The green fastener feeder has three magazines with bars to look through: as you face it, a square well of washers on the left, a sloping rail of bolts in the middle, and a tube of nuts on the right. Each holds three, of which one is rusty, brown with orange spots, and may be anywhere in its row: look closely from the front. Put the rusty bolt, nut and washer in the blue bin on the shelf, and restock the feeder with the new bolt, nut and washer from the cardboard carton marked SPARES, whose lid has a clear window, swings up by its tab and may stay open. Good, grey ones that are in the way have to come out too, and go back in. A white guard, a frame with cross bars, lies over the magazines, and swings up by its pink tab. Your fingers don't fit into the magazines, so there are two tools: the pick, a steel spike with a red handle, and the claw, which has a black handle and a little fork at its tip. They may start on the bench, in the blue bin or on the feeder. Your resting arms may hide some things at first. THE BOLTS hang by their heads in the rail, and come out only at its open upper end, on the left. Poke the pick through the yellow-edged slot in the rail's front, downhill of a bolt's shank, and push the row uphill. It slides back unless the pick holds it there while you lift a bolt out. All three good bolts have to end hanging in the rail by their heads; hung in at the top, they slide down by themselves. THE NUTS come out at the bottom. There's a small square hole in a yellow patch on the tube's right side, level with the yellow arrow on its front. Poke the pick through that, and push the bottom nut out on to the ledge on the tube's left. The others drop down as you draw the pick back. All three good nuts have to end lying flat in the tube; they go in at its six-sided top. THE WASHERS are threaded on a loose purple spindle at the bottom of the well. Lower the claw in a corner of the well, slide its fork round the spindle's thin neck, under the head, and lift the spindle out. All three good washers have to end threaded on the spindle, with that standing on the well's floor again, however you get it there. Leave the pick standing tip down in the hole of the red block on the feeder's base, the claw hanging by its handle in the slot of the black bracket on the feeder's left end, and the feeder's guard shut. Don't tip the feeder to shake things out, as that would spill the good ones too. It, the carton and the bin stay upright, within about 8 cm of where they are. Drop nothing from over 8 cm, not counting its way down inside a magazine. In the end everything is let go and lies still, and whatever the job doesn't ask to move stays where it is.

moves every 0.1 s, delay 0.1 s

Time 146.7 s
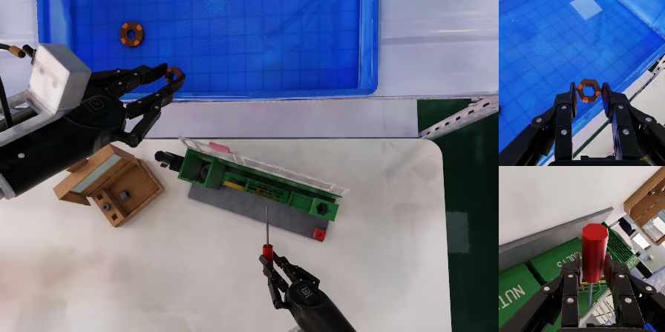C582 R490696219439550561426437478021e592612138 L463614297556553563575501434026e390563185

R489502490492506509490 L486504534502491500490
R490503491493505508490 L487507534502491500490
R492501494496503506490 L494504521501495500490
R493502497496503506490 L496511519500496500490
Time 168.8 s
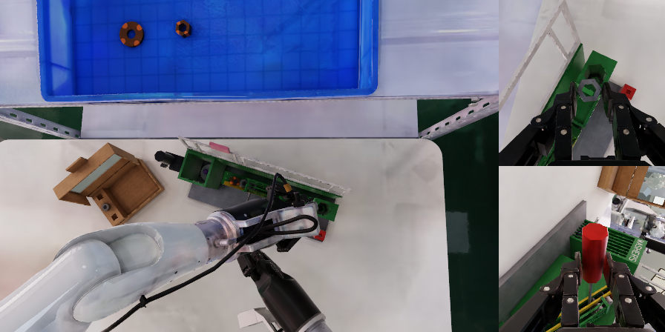C582 R472693231437547562451414516021e578618146 L516675247561577519518510402027e415581197

L508502498
L508501499501501500490
L508501499501502500490
L509501497
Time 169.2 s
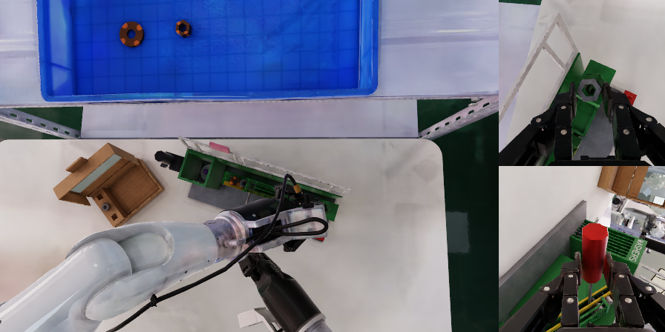C582 R472693231437547562451414516021e578618146 L519676247561577519515512402027e418582198

L509502497500502500490
L506501499
L502500500
hold
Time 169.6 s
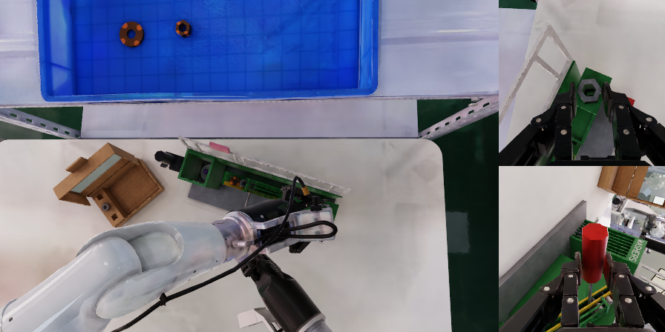C582 R472693231437547562451414516021e578618146 L521676246562577518513512402027e420582198

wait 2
L500503500500499499490
L500505500500498499490
L499506499
L499504499
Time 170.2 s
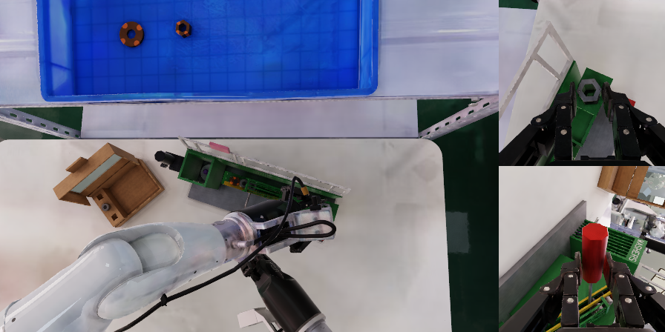C582 R472693231437547562451414516021e578618146 L522677246562576519515512402027e419583198

L499503499
L498502500
L498502499
L499502498
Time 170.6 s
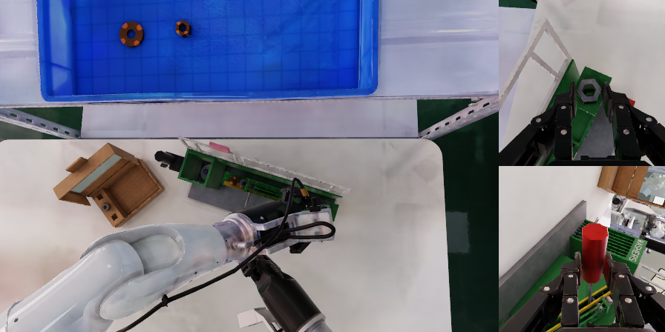C582 R472693231437547562451414516021e578618146 L522678246562576519515512402027e419584198

L498501498
L497501499
L498501500
L501502499499500502490
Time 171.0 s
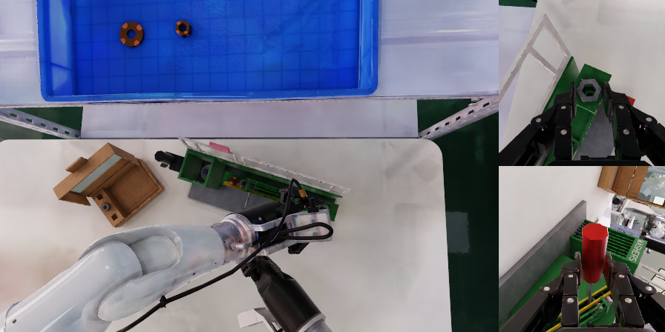C582 R472693231437547562451414516021e578618146 L521678246562576519515512402027e419584198

L501503499497500504490
L501504500495501505490
L500503500497500503490
hold
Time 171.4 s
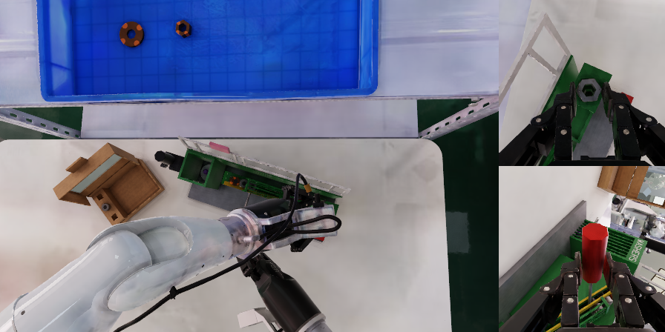C582 R472693231437547562451414516021e578618146 L521679246559579516515509401027e423582200

hold
hold
hold
L500500500499500500514
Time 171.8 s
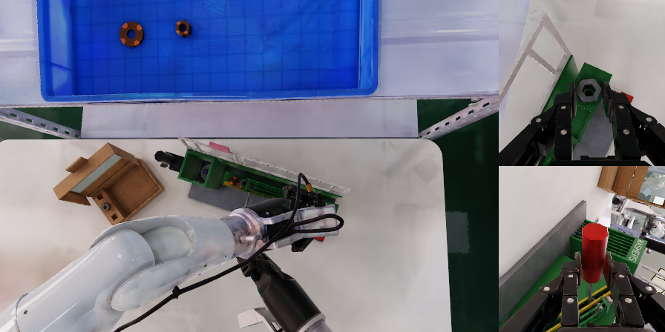C582 R472693231437547562451414516021e578618146 L521679246558580516514509401027e424582200

L500500500499500500512
L500500500500500500509
L502499500
hold
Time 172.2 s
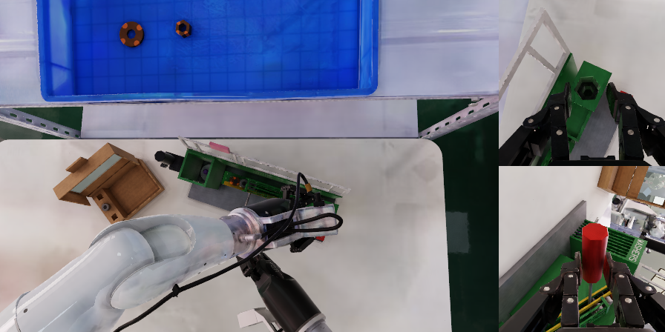C582 R472693231437547562451414516021e578618146 L521680246558580515514508401037e424582200

hold
hold
L498495500
L497491500
L489486502
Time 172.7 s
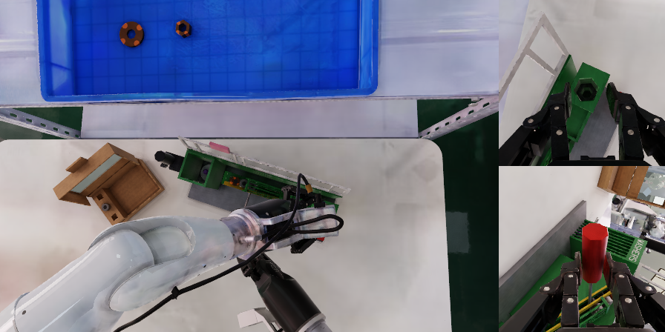C582 R472693231437547562451414516021e578618146 L521679245558580515514508401037e423581200

L482483503501501501500
L471489508502501503500
L465495510503501503500
L469499508502500502500
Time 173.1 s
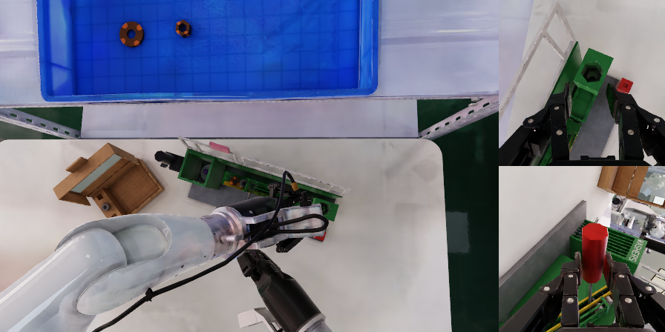C582 R472693231437547562451414516021e578618146 L513674247557581516512510401037e418578200

L469501508501500502500
L468503509502501503500
L464504511502500503500
L465503510502500503500
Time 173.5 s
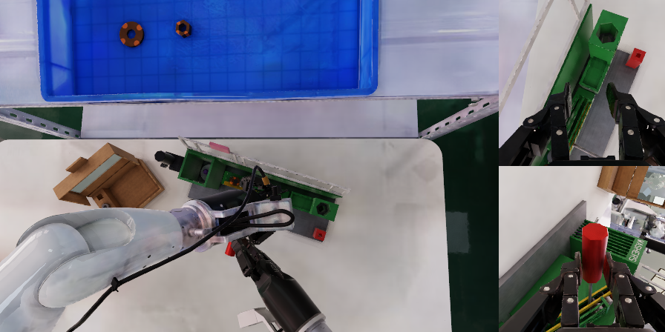C582 R472693231437547562451414516021e578618146 L500676250554582517510514401037e412576198

L463504511503500503500
L465504511503500503500
L479503507
L484502505500499501500
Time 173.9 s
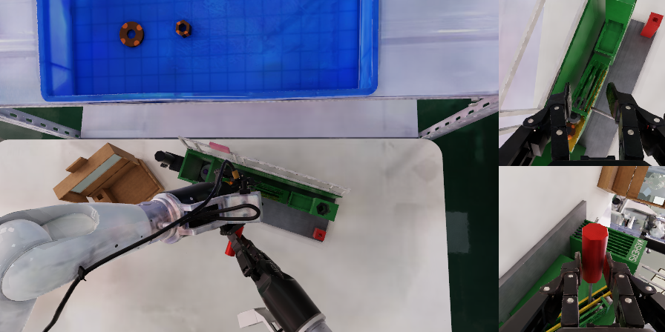C582 R472693231437547562451414516021e578618146 L487677254551584520509518402037e408575196

L484501505501500501500
L480502506501500502500
L484501505
L488501505501500501500
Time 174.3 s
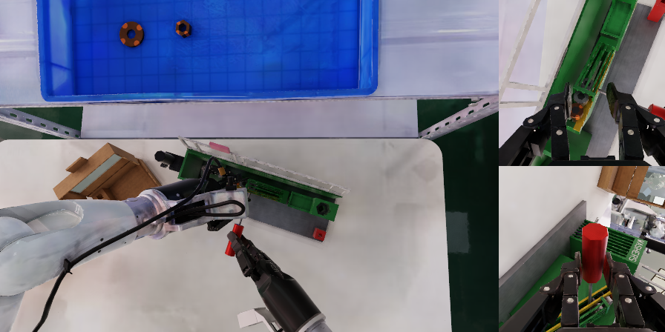C582 R472693231437547562451414516021e578618146 L481678256549585521508519402037e406575195

L491499505
L493500504
L493500504501499500500
L493500503
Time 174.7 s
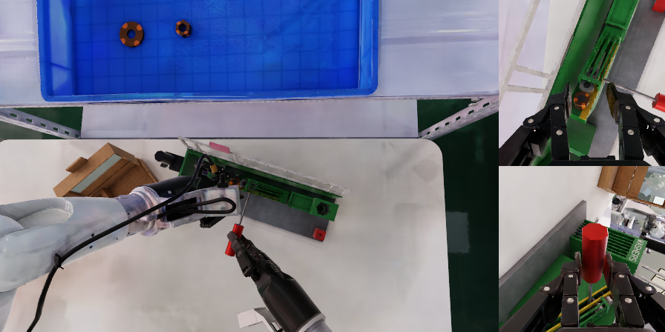C582 R472693231437547562451414516021e578618146 L477678258548585522507521402037e405575194

L493500503501500501500
L494500503
L496500502
L498499501
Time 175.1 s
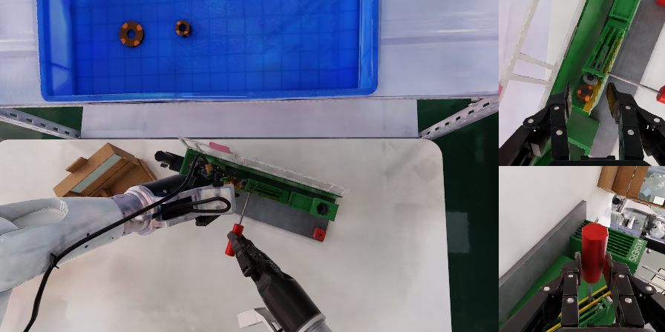C582 R472693231437547562451414516021e578618146 L475679259548585523507522403037e405575194

hold
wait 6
L500508503
L501516506
L502518504
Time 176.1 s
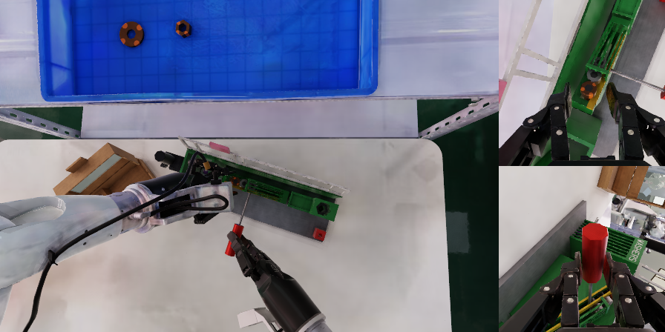C582 R472693231437547562451414516021e578618146 L474680260547585523507522403037e405575194

L502516501
L501509500
L502504499
L503501500500500499490
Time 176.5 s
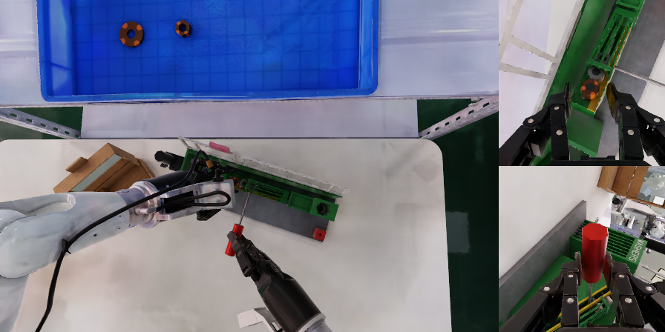C582 R472693231437547562451414516021e578618146 L474685261547585523508522403037e408578195

L502501500500500500490
L501502499500500500481
L501501499500501500481
L502501499500500500483
